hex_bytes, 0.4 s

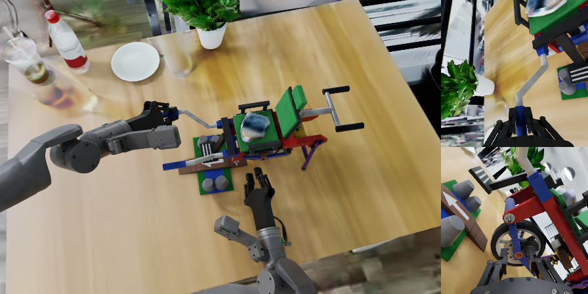R 83 804 304, -17 1 99, 52 -85 10, 29. L -110 690 413, 61 49 62, 14 71 -69, 14. Camera 878, 0 90 43, 100 0 0

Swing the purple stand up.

61D9187CD8AD71FCBD9698037FC800800800800FFF
